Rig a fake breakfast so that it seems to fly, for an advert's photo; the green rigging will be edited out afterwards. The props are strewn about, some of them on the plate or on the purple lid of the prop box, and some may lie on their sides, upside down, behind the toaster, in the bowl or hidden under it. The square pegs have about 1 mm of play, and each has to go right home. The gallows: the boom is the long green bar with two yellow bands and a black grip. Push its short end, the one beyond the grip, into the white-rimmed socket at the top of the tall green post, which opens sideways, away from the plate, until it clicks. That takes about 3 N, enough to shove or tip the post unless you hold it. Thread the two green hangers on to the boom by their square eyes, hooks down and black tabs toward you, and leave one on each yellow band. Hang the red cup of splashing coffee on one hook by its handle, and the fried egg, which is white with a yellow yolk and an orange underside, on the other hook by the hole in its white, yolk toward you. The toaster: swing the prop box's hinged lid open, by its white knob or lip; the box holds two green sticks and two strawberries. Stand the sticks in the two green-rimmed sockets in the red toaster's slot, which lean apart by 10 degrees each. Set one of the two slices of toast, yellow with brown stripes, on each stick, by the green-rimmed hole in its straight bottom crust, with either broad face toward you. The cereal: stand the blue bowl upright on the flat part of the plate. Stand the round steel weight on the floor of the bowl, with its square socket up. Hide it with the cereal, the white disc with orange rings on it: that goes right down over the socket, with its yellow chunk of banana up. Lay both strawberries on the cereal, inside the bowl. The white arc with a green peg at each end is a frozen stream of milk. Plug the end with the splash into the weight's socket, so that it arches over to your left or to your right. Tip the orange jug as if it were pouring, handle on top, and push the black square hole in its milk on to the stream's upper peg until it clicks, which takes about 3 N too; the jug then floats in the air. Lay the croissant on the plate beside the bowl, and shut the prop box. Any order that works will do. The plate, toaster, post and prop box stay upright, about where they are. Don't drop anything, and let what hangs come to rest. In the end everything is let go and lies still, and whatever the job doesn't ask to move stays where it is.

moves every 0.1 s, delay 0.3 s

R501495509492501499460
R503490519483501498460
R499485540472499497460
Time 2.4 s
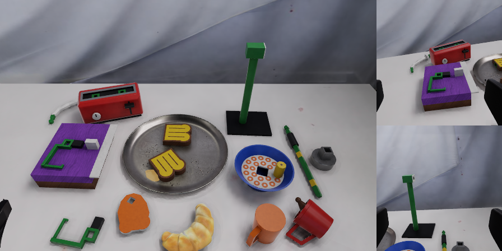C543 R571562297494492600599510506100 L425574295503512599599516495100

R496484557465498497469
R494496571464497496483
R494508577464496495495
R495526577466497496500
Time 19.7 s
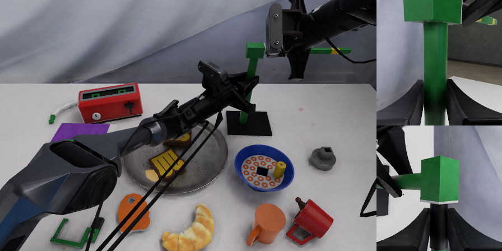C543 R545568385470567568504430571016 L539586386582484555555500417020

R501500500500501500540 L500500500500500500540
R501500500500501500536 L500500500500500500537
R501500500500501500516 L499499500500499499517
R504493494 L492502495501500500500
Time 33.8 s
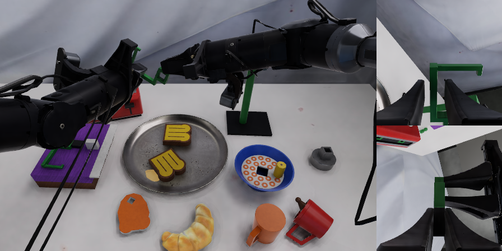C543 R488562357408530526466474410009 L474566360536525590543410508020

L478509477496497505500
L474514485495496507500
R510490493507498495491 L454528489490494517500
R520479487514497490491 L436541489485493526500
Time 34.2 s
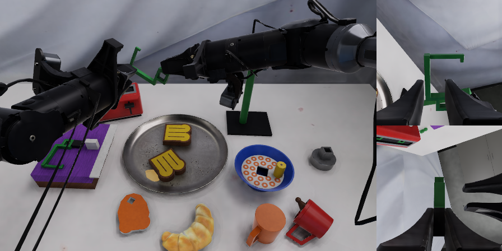C543 R488562357408530526466474410009 L470562350536525590545411507020

R538466480525495481491 L428550479480497531500
R551457477533494475491 L430554469477502532500
R560466485537494471491 L447545466479506526500
R543483493526496479491 L467532469485510517500
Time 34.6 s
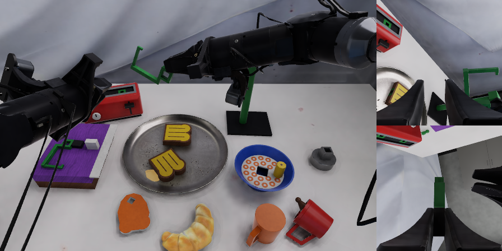C543 R492557354410535527467488406009 L453570346523541588564425519020

R544493500526496477491 L475528465487515514500
R551501508529495473491 L484520462492521510500
R563502514535493467491 L492514459495526508500
R569504518536491464491 L505499464504530505500
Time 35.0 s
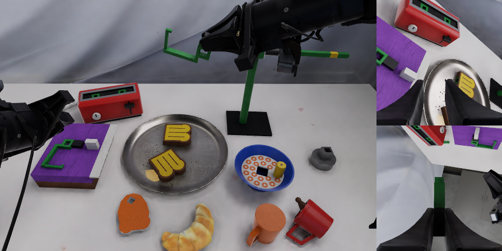C543 R507547351418545535474525407009 L439580338516560578581446525020

R571506519535489461491 L512488468511531503500
R573505517533487459491 L516472475523531504500
R574503515531486458491 L518459479532530504500
R577501511528485456491 L515457485533523504500
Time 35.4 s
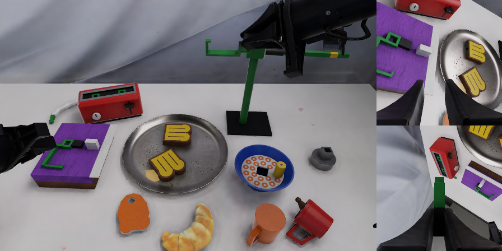C543 R526549355431556546497561420009 L436582326530563571590456501020

R578500508526485455491 L511459489531517504500
R580499503522484453491 L506475493520509501500
R581498500519483452491 L504488496509504499500
R583497496515482451491 L503497498502501497500
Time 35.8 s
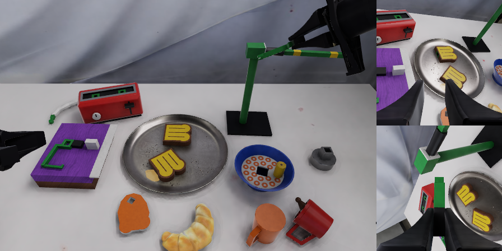C543 R553553361453568557545574449009 L440568320549539578587473458020

R583496493512482450491 L502499498500500496500
R574499496508483455491 L501500499499500496500
R565502500505485459491 L501500499499500495500
R545506509504489469491 L502500499499500496500
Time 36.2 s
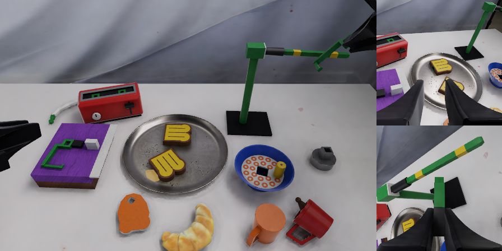C543 R576554361474574562580552471009 L440565320551534579586480453020

R531512517502492477491 L502501499499501497500
R513524532502495485491
R500534544502496489491
R490535546503497492491
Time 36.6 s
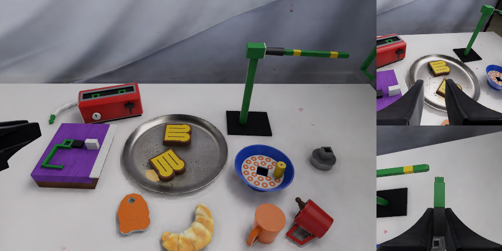C543 R595557361495578562598515489009 L440564319552532579585477453020

R486531542504498494491
R492515527504499496491
R499502516504500497491
R502494508504500497491
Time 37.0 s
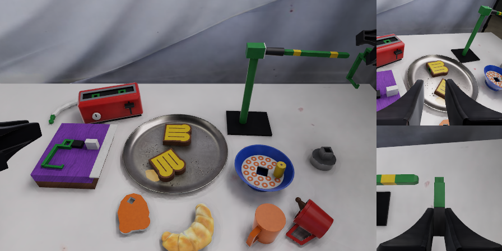C543 R594569372498579561599507493009 L441564319553532579585477453020

R504492506504500497491
R504493505504500497491
R504493504503500498491
R503494504503500498491
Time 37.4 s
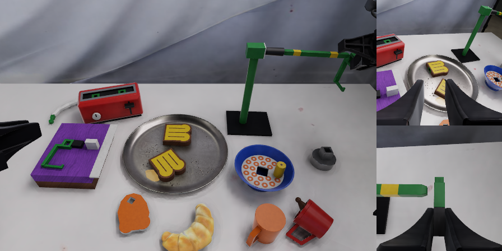C543 R592573376499579562600506494009 L441564319553532579585477453020

R501496502
R500498501
hold
hold
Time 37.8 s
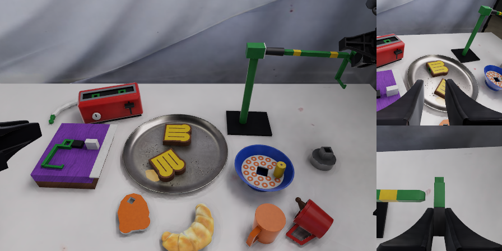C543 R592572377500577564600505494009 L441564319553532579585477453020

hold
R497500499
R494500498501500499491
R493500499
R494499499
R496499500
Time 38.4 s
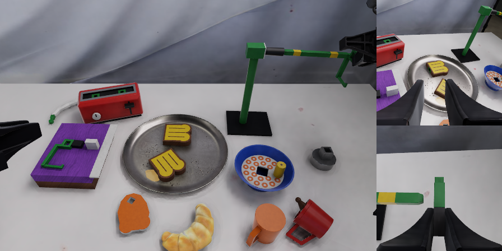C543 R593571377501577564600504494009 L441564319553532579585477453020

R498500499
hold
hold
hold
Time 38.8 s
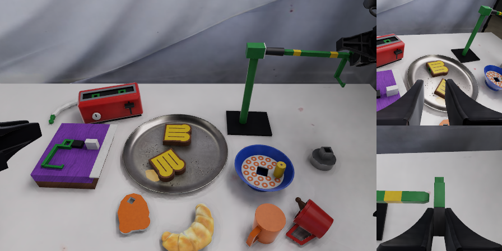C543 R591571377502576565600503494009 L441564319553532579585477453020

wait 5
R501499500
R503498500
R501498500
R498498500
R496498500
R496498500
R496499500
R496499500
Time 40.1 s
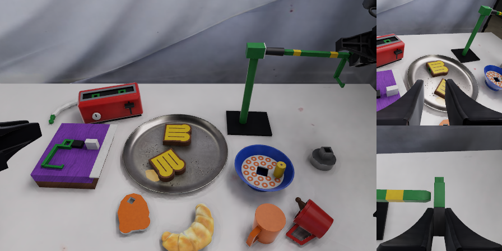C543 R591571377501576565600503494009 L441564319553532579585477453020

R495499500
R494499500
R493500500
R493500500
